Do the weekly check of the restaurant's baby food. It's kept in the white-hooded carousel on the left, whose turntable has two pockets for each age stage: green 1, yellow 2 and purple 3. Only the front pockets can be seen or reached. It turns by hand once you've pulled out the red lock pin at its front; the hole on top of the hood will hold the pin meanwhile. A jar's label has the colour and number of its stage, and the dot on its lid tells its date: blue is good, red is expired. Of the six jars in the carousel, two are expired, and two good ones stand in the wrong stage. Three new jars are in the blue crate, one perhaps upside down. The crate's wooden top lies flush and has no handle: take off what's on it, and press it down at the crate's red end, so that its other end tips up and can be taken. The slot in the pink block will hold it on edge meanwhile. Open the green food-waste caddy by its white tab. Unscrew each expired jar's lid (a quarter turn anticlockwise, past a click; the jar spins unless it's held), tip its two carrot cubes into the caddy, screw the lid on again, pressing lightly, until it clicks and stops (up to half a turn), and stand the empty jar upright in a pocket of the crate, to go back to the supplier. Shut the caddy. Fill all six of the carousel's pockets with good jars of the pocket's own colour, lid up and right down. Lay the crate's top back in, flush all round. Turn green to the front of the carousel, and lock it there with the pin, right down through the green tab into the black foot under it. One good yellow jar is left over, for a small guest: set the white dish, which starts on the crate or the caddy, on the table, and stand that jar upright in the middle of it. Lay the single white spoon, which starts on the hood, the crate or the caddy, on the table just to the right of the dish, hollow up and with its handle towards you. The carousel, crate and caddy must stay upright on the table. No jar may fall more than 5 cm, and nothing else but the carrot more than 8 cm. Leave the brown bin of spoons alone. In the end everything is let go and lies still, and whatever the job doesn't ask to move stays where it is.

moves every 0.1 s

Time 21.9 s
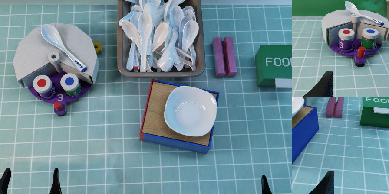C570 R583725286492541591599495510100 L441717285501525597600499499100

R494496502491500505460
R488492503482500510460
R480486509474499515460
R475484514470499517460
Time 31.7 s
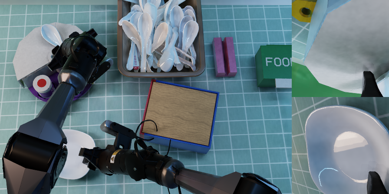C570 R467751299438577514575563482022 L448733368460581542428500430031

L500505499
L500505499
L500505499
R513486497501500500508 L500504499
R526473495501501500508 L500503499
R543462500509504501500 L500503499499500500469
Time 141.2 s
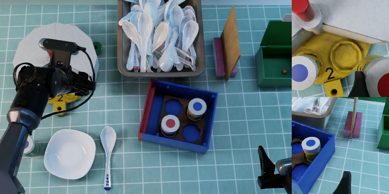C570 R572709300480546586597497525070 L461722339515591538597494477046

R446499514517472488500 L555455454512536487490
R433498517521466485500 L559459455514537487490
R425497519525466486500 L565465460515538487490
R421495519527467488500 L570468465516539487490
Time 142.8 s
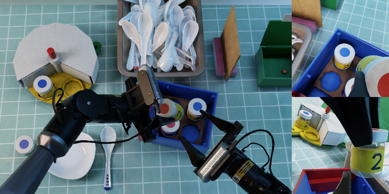C570 R527709310432515572560455566070 L515707318576562519529494405046

L503492502
L502494501
L501497500
hold
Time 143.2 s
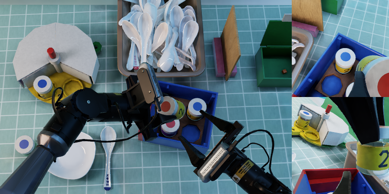C570 R527709310432515572560455566070 L515706318577561520529495405046

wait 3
R491502510501499501500
R483504520501498503500
R478505525501498503500
R477505524
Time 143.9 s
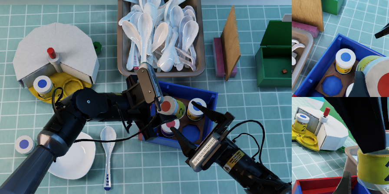C570 R522710317431512571560456566070 L516705318577561520529495405046

R480504519
R484503515
R491502508
R496503504
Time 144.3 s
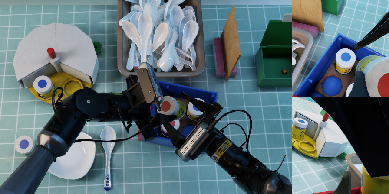C570 R517710321430511571560456567070 L516705318577561520529495405046

R499504501
R500504500
R501504500
R501504500
R501503500499500499460
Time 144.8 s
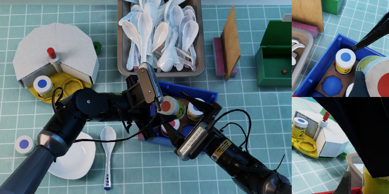C570 R517710321430511571560456567062 L516705318577561520529495405046

R500503500499500499460
R500503500499500499460
R500502500499500499460
R500502500499500499460
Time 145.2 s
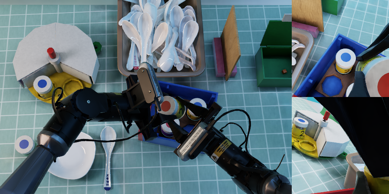C570 R516710321430511570560456567044 L516705318577561520529495405046

R500502499499500499460
R501502499 L499500500496493499490
R501502499 L499501501491485498490
R501502500 L499501500485475497490
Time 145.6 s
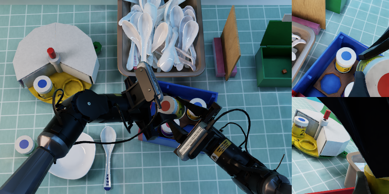C570 R516711321430512570560456567044 L515706318575562523538489408046

L500500500481468496490
L499499501479464495490
L499498501479463495490
L499498500480464495490
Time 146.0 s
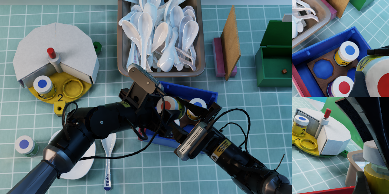C570 R516711321430513570560457567044 L516706319566566537568468434046

L498499500481465495490
L499498500482465495490
R500497500 L499498501482465495490
R500497500 L499498501484470496490
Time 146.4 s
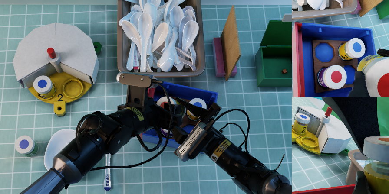C570 R516712321430514570559456568044 L515705319552573545586455475046

R500497500 L500499500487475497490
R500497500 L501501500491484498490
R500497500 L501501501495489499490
R500497500 L501501501498495500490
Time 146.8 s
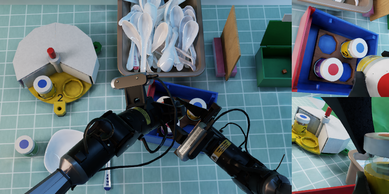C570 R517712321430514570559456568044 L515705319545576547587450498046

R500498500 L502501500
R500497500 L498494499
R500497500 L493487499
R499498500 L490484498
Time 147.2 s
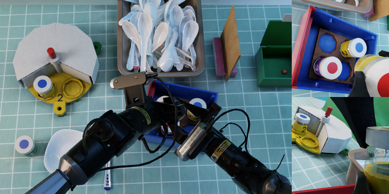C570 R517712321430514570559456568044 L515703318544577547587451499046

R499498500 L489483498
R499498500 L492489500
L495495501
L497499501
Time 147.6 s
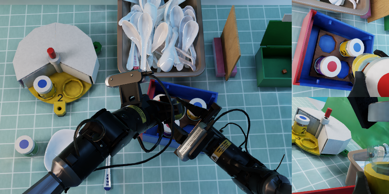C570 R516711321430513570559456567044 L513699318544576547587451498046

L498500501
L498500501
L498500501
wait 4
R516500491
R531500481
R545506491490509506490
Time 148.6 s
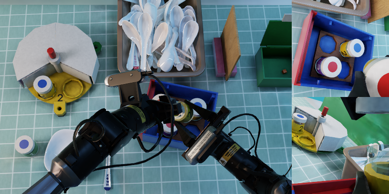C570 R523711319431513572561457566044 L513699318544576547587451498046

R550512505479518512490
R554518525472526518490
R558525536468531521490
R559528541469532523490
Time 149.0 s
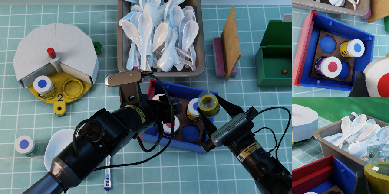C570 R540714327450523584584488553044 L512699318544576547587451498046

R558526543471532525490
R557527543473532527490
R556528542474533528490
R556529541476533530490
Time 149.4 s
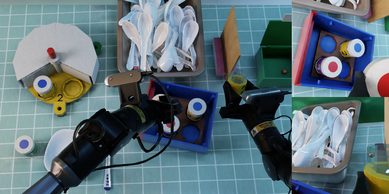C570 R559720342474536590595526517044 L512699318544576547587451498046

R556529540478533531490
R555528539481533532490
R555527539483534533490
R541521533487534538490
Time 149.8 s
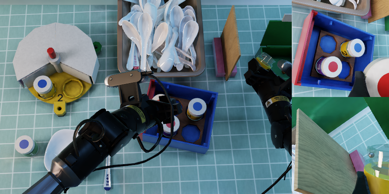C570 R577727357494547588577558474044 L512699318544576547587451498046

R528515526491534544490
R514509518496534550490
R508507514499535554490
R504504512502536556490
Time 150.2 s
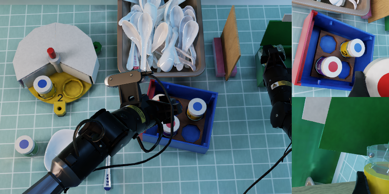C570 R583728364503549587519585451044 L512699318544576547587451498046

R502503511503537556490
R504502511504537556490
R508501511505537556490
R511500509507536553490
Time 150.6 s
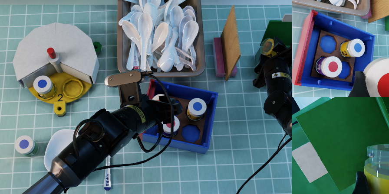C570 R585727368511548587446576465044 L512699318544576547587451498046

R513500507507535551490
R512501505506528542490
R510501504505523534490
R507503502503514522490
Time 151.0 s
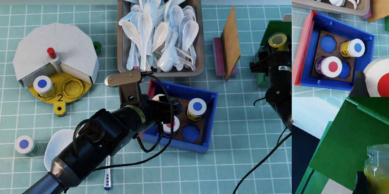C570 R589725369518548586411545494044 L512699318544576547587451498046

R505505501501508514490
R503506501500505509490
R502506501500504507490
R500506501499502505490
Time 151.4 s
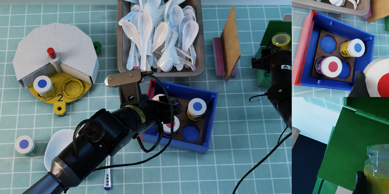C570 R590725370520548585406535502044 L512699318544576547587451498046

R499505501499501503490
R499505501
R499505501
R499505501
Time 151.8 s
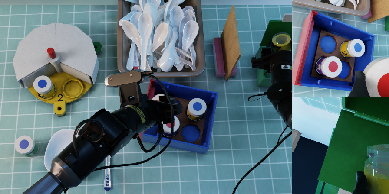C570 R590726370520549585406534503044 L512699318544576547587451498046

R499504501
R499503500
R499502500
hold
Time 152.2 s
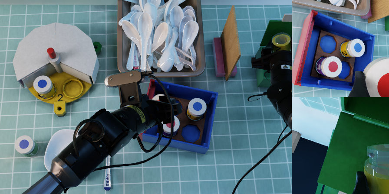C570 R590726370520549585406533503044 L512699318544576547587451498046

hold
hold
hold
hold
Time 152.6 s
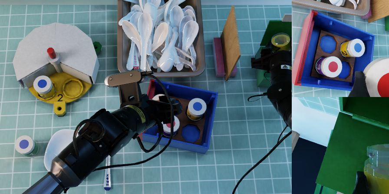C570 R590727370520549585406533502044 L512699318544576547587451498046

hold
R498500500499497496490
R496501500498493492490
R490504498495483477490
R485507495492473464490
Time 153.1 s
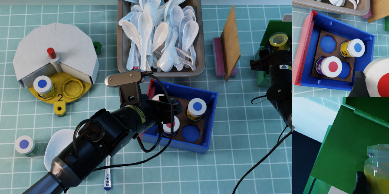C570 R589727370517549586412546492044 L512699318544576547587451498046

R484509490490465452490
R484509487489461446490
R484505486491460444490
R484500487493460444490
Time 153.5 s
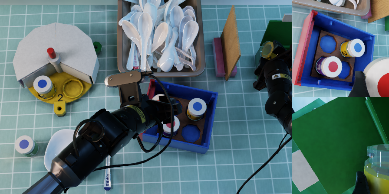C570 R585730366508551586462581455044 L512699318544576547587451498046

R481494481497464449490
R478491475500468454490
R474484468505470458490
R471477465509471460490
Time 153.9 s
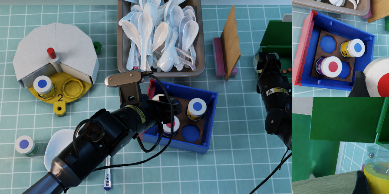C570 R578729358500550586523584451044 L512699318544576547587451498046

R471472464512471461490
R471471464514472462490
R471471463516472463490
R470472463517472463490
